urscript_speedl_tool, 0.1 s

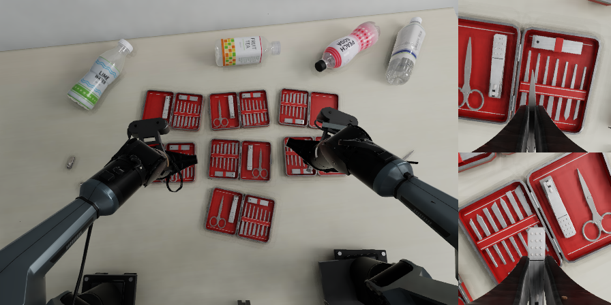R 206 632 141, 8 99 14, 91 -2 -42, 12. L -160 630 125, -4 98 18, 99 2 15, 5. Camera 702, -1 97 24, 100 1 0

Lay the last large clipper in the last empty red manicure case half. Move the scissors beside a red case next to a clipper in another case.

speedl(in_tool([0.125, -0.024, 0.021, 0.03, 0.01, -0.25]), a=5) # right
rq_move(255) # right
speedl(in_tool([0.132, -0.027, 0.028, -0.03, 0.00, 0.20]), a=5) # left
rq_move(255) # left
